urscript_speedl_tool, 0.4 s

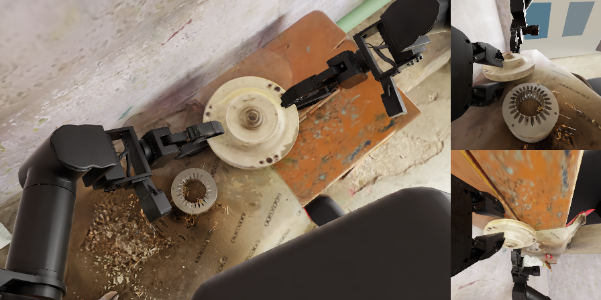R 139 852 302, -75 58 -32, -53 -82 -22, 42. L -27 848 229, 75 57 33, -52 82 -23, 42. Camera 883, 0 97 23, 100 0 0

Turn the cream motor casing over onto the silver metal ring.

speedl(in_tool([-0.004, 0.002, -0.002, 0.00, -0.01, 0.00]), a=5) # right
rq_move(143) # right
speedl(in_tool([-0.001, -0.002, -0.001, 0.01, 0.00, 0.00]), a=5) # left
rq_move(142) # left
